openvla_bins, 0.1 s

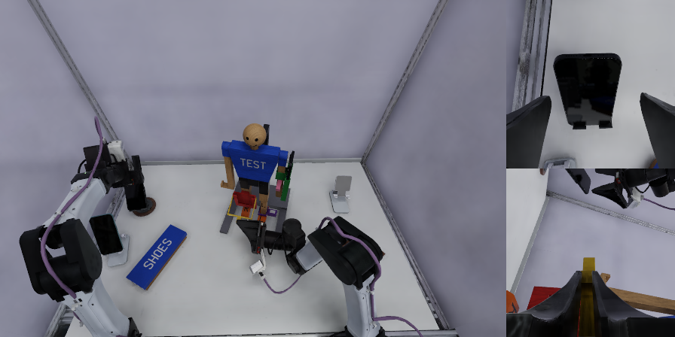R -44 192 796, -99 -9 13, -8 -43 -90, 12. L -464 38 878, -13 -13 98, 98 -14 11, 86. Camera 836, 0 -69 -72

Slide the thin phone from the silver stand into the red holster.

128 128 128 128 128 128 0 126 131 119 128 127 128 244
